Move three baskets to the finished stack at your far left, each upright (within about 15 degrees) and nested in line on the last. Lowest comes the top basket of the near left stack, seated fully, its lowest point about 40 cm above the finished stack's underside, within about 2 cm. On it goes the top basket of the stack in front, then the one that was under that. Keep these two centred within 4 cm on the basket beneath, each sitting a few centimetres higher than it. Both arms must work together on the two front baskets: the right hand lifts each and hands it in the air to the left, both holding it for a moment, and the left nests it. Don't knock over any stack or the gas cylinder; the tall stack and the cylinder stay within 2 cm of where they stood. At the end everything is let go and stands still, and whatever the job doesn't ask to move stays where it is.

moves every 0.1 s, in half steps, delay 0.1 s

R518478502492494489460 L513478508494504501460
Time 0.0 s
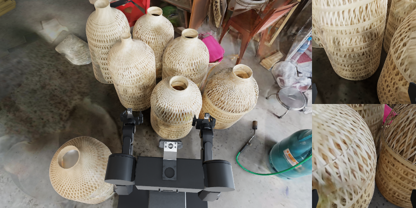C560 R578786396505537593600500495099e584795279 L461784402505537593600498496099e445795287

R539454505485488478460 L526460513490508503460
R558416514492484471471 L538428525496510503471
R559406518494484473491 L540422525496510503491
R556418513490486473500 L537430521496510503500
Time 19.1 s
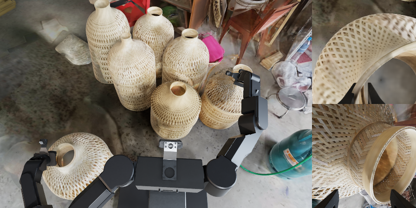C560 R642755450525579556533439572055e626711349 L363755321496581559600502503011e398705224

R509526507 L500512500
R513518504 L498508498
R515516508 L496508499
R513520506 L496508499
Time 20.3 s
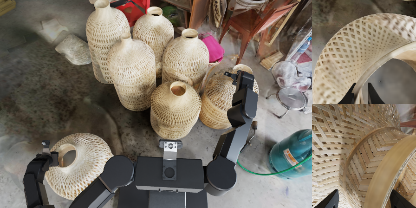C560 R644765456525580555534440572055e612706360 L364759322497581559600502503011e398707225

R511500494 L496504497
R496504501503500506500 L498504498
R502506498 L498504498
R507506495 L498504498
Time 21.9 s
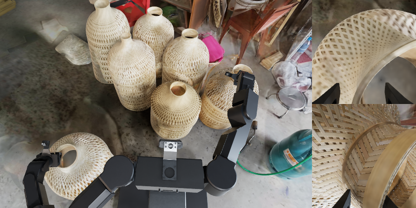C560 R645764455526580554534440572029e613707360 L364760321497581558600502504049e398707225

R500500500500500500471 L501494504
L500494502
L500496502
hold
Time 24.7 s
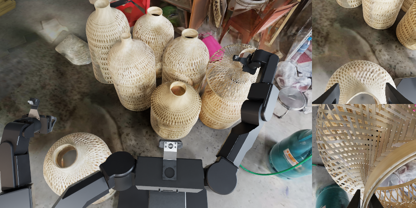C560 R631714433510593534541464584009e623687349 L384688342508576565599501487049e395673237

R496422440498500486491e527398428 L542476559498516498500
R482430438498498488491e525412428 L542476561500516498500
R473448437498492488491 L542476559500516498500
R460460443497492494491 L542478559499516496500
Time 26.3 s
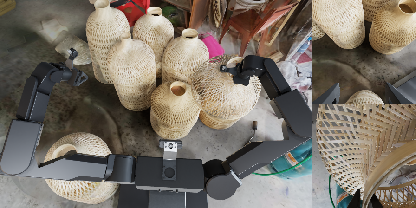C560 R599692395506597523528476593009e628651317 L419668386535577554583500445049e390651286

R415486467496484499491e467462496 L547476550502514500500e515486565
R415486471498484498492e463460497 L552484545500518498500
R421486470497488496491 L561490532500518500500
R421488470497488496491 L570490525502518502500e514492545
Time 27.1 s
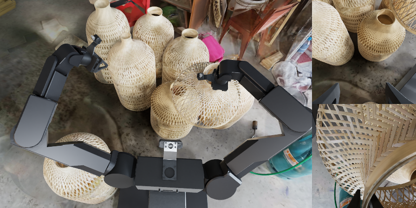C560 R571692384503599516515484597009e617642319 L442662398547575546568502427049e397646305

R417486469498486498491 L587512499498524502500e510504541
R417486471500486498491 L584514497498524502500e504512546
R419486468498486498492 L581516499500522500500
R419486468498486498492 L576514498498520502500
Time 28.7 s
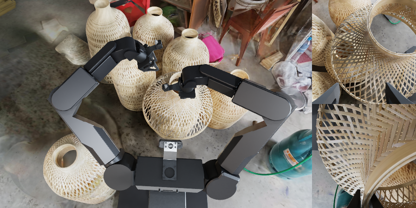C560 R532691371501600509496491600009e595631324 L502666397563576516516508402049e418645338

L535504505500510500500e515526540
L541506507497510496500
L537508503498508500500
L529500502500506500500
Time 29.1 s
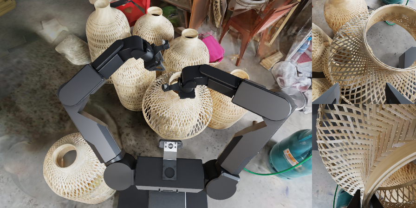C560 R532690371501600509496491600009e594630324 L509666398564576513510509401049e422647344

L521502505500504500500e512518527
L519506506e508524529
L521506503496506499500
L518504502
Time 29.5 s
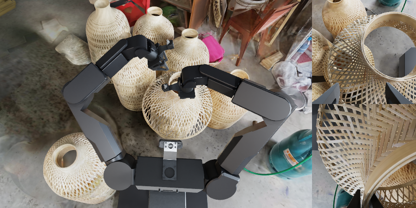C560 R532690371501600509496491600009e594630324 L513666398564576511506510401049e424649347

L521500503500504498500
L516502502e508514517
L509504505e504516516
L506508503
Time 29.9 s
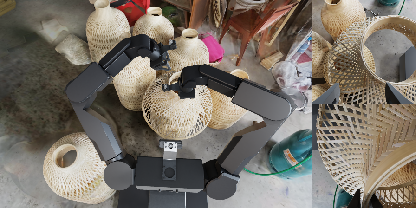C560 R532690371501600509496491600009e594630324 L516665398564576510504510401049e426650349

L503506504
L502504502
L502504502
L502504502
L502504502
L502504502
hold
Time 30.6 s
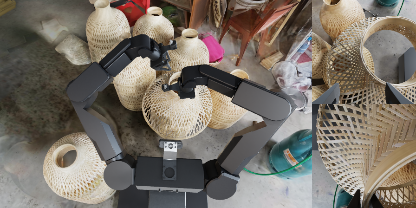C560 R532690371501600509496491600009e594630324 L516666398564576510504510401049e426651350

hold
hold
L522520501
L543540502
L556560499
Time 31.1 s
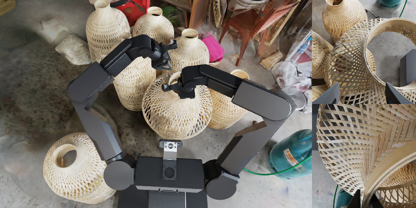C560 R532690371501600509496491600009e594630324 L518667399565575512506510401049e427651351

L559566492499506504500
L552562493499504504500e524524531
L539552493e520526528
L535540487496506501500
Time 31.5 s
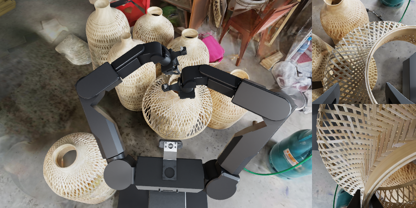C560 R532690371501600509496491600009e594630324 L528678401564576511506510401049e432654356

L521520489
L517516492
L516520496
L515524494
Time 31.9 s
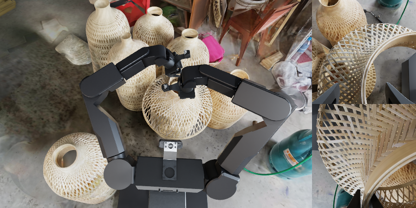C560 R532690371501600509496491600009e594630324 L532682401564576510505509401049e435656359

L515524492
L513520492
L511520492
L511522492
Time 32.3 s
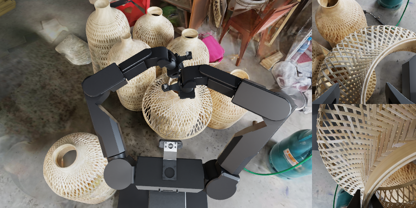C560 R532690371501600509496491600009e594630324 L535684401565575510505509401049e436657360

L511522492e503514510
L507520493e501512508
L507512489
L505502489
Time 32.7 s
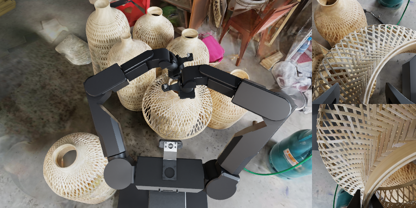C560 R532690371501600509496491600009e594630324 L536687402564576510505509401049e437659362

L503500490
L503500490
L503500490
L501500492
L501500496
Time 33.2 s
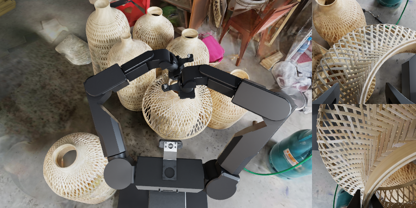C560 R532690371501600509496491600009e594630324 L537688401564576509504509400049e437659362

hold
hold
L500500498500500500460
L500500498500500500460
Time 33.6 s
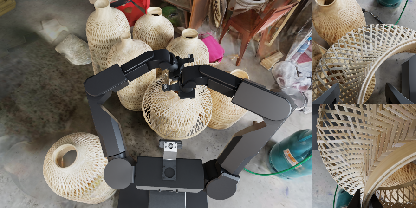C560 R532690371501600509496491600009e594630324 L537688401564576509504509400042e437659362

L498500502500498500465
L495498507500498498477
L495498507500498498477
L497498504500498500477
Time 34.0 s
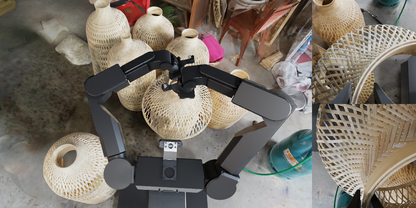C560 R532690371500600509497491600009e594630324 L538688399564576509503509400023e438659362

L497498504
L497498506
L497498504
L497498506
L497498506
L497498504
L497498506
L497498504
L497498506
L497498504
L497498504
L497498504
L497498504
R502500500500500500540 L497498504
R500500500500500500540 L497498506
R500502502500502502538 L497498504502500498483
R500502502498502502518 L498496502502498498484
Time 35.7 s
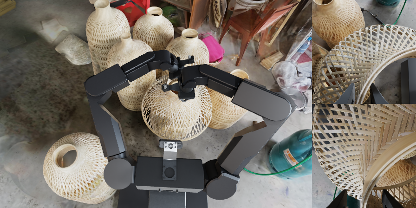C560 R532690370500600509495491599044e594630324 L537688400564577509503509400016e438659362

R502502502498502500506 L498498500500500500484
L501500496500502500484
L504498497
L504498497
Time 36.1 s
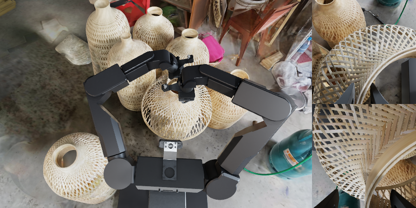C560 R532690370500600509496491599055e594630324 L537688400564577509504509400016e437659362

R502472500 L504500497
R504442497 L504500497
R521434507510504503500 L488498498500496500490
R538438513519508504500 L473496497500490500490
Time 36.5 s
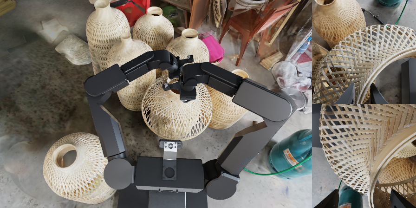C560 R533685369502600507496493600055e595630322 L537688401564576509505508400016e436659362

R562464514518510502500 L443492497500484500490
R577482518519510504500 L427486498500480500490
R580498513516510502500 L421486496500478500490
R580504508514510500500 L424490492500478502490
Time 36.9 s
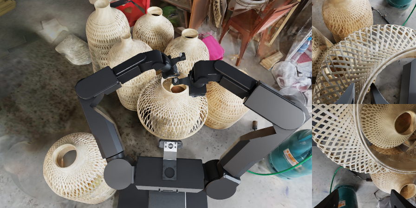C560 R544679373502598520501480598055e603630315 L526686402563575518518508402016e428659358

R577502506514508500500 L426496490498480502490
R578502508516508502500 L426494490498480502490
R578502508516510502500 L425492494498478500490
R577504506514510500500e552526463 L424492492500478500490
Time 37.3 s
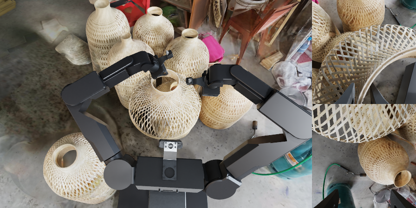C560 R559679375504595531507469595055e614635310 L511685403560575527535507406016e416659350

R574508510514508500500 L424492492500476502490
R575512514514508500500 L424492492498476502490
R567526519510510501500 L427492494498478500490
R560538526506510501500 L427492494498476500490
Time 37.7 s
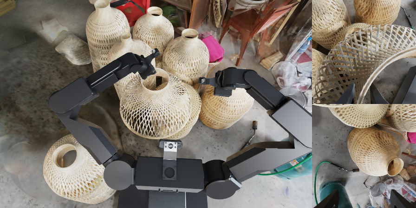C560 R573681379507591541512458590055e623641305 L496683403554575537551506414016e406659341

R552546529504506499500 L425492494498476500490
R555556533502508500500 L429490493500478500490
R555554533502508500500 L425492496500476500490
R553554533502508500500e535550522 L425492496498476502490
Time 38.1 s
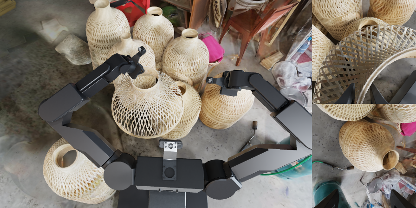C560 R584687385510588547516452586055e629647306 L482681403548576545565503424016e399661333

R553552533502510500500e535554522 L425492496498476502490
R553550535503508504500 L425490500500476500490
R555542535504508501500 L425490498500476500490
R558540539506512501500 L423492498500474502490
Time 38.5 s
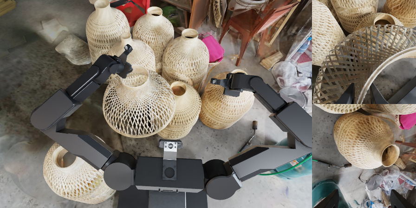C560 R593697392514586549518449584055e634655309 L467679403540576551577502437016e393662326

R560544538504512501500 L425490498500476502490
R559548536504512501500e526552515 L427490496500476500490
R564546538504512501500e528556514 L423490498500476500490
R559550536505510505500 L423492494500478500490e484498456
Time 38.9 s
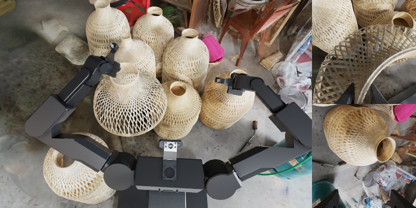C560 R603705400518583552521445581055e638661312 L452678403530577556587502451016e389664319

R562542538506512503500 L422492492500476498490e483498452
R561542534506512501500 L418490487500476498490
R563546536504512499500 L422496478500482498490
R565548534504512501500e514540512 L424502472500482500490
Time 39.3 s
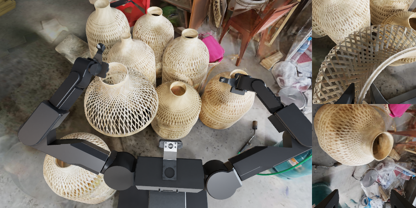C560 R612713407520580556525441577055e640668314 L438677401522577559593502463016e385666311

R563550536504514501500e510542517 L430506463502486500490
R559554535503512504500 L440506456502490500490e476526443
R551556538500510500500 L443512451500492500490e478528440
R544556541498508500500 L443508451500490502490
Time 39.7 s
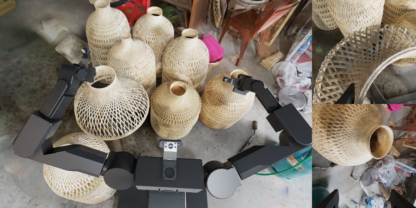C560 R621723414523579557529438573055e641674318 L423678394516577562596501474016e380672302

R534562544496506501500 L443514453500492500490
R528564547496506499500 L446514455500492500490
R528564545496504499500 L444512455500490500490
R532566542496504499500 L448510455502492500490
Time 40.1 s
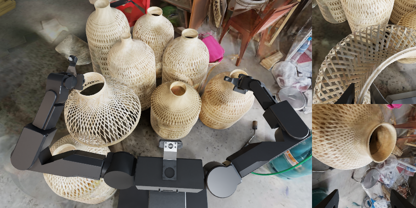C560 R627733423523579557531439573055e639678325 L411680385512578562598501480016e376681293

R536564544496506499500e482532547 L446510455502492500490
R534564544496506499500e480536549 L445510453500492500490
R528562545498506500500 L441510451500492502490
R530558546498506498500 L434516446498490500490e506504421
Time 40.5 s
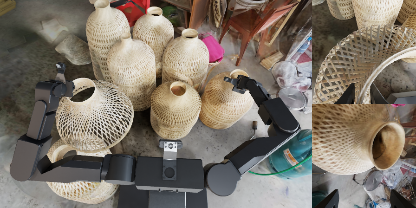C560 R632746431524580555532440573055e636683333 L401681377508577564599502486016e374687284

R528552543 L426518441498488500490e509504414
R527550537497506496500 L417518434498486498490e522480394
R522532517497506496500 L410516431499484496490e533462383
R517518504 L404520430498480498490e541454386
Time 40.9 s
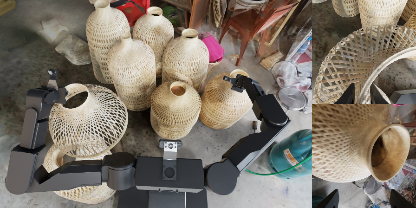C560 R635753438524580555534440573055e631687341 L395683371506577564599503487016e375686274

R508506501 L414516433496480499490
R508504501 L438512444498488498490
R506506501 L448512442500490498490e540468434
R506506501 L451508432500488498490e549458427
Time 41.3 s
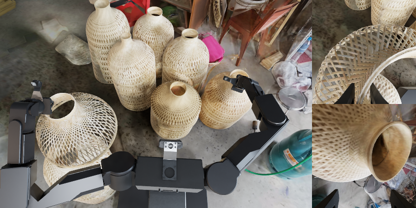C560 R636755439525580554534441573055e630687342 L379687358501577564600502495016e383680255

R502506500 L447510420496484501490
R500506500 L458516429498490498490
L469516434501494496490
L466516426501492496490e545488442
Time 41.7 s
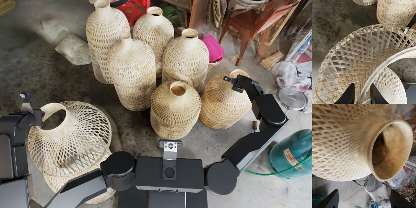C560 R637755439526580553534441573055e630687342 L372689345498578563600503500016e391676242

L468524428500492498490e547486443
L464538428496490501490
L475552445
L479558450
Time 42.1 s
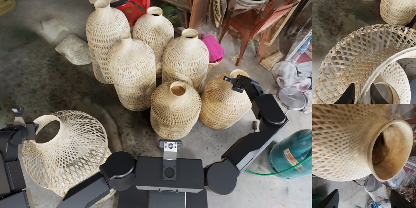C560 R637756439526580553534441573055e630688343 L367694333496577563600503503016e398676233

L484566456e520520467
L489570463e518520471
L496578472
L502572482
